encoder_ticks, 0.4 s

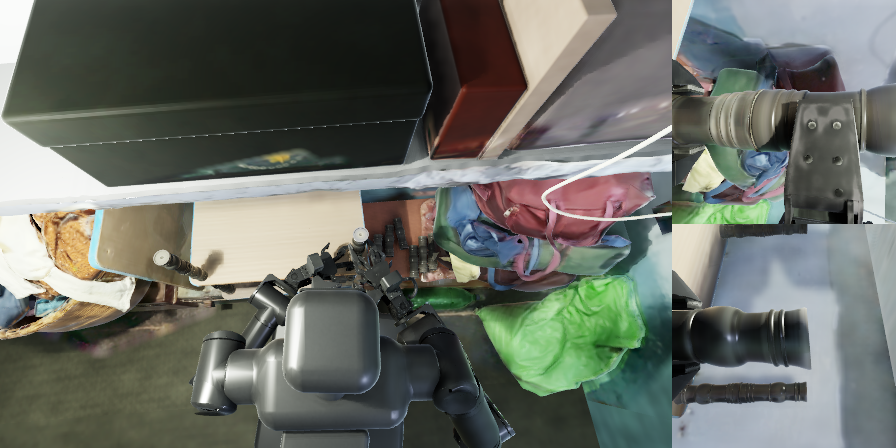R joints 44 -25 16 -149 -8 11 -1, 325 -73 177, 87 48 0, 48 -87 0, 37. L joints 18 22 -29 -126 6 19 -30, 322 -75 70, 41 -90 -14, -91 -42 1, 37. Camera 63 -17 1113, 33 1 -94, -2 -100 -1
2547,1765,2228,349,1960,2169,2036,37,2248,2296,1715,610,2115,2262,1703,37

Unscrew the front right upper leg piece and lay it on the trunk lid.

2466,1658,2105,418,1763,2148,2279,0,2247,2293,1716,611,2114,2264,1706,0
